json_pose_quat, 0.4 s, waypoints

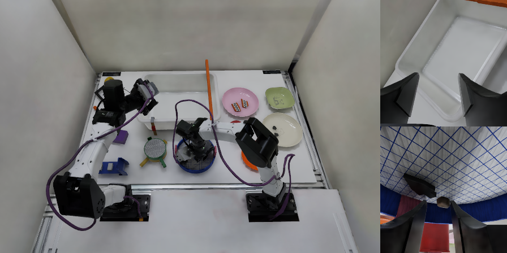R 247 -47 20, 6 -11 -99, 80 61 -1, 34. L 362 183 276, 68 -67 -31, -73 -55 -41, 57. Camera -201 36 959, 52 0 -85, -1 -100 0
{"right": {"position": [0.247, -0.047, 0.020], "rotation": [0.053, 0.443, 0.895, -0.033], "gripper": 0.034}, "left": {"position": [0.362, 0.183, 0.276], "rotation": [0.096, 0.663, -0.466, 0.578], "gripper": 0.057}}

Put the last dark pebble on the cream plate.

{"right": {"position": [0.251, -0.044, 0.014], "rotation": [0.054, 0.445, 0.894, -0.024]}}
